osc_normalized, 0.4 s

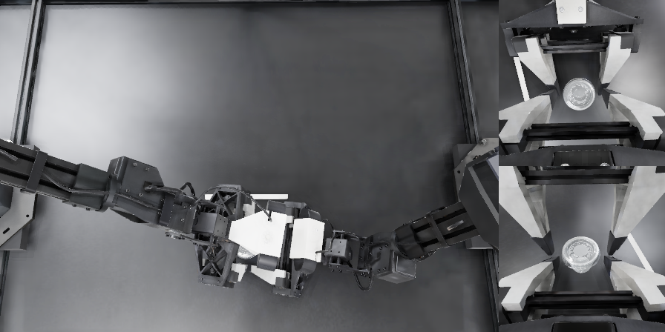R -85 -8 10, 14 92 -36, 99 -16 0, 61. L -84 6 42, -7 -39 -92, -98 18 0, 64. Camera -173 -12 789, 29 1 -96, 0 -100 -1

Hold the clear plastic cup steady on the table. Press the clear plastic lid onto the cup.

[-0.033, -0.236, 0.143, 0.000, -0.003, 0.046, -0.87, 0.019, 0.122, 0.232, 0.000, 0.000, 0.000, -0.99]
